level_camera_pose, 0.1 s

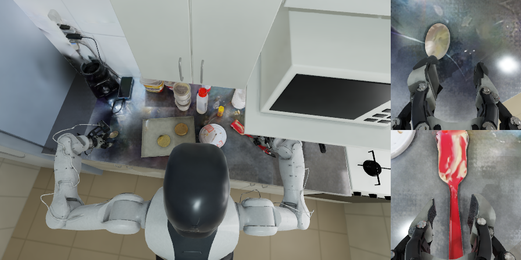R 338 1075 382, -49 70 52, 73 0 69, 49. L -524 1084 353, 34 87 37, 74 -1 -67, 50. Camera 1126, -1 93 36, 100 1 0
R584769345451570552573500569049 L369771338534587537574499433050

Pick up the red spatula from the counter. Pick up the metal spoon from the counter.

L364770341532586539578500437049
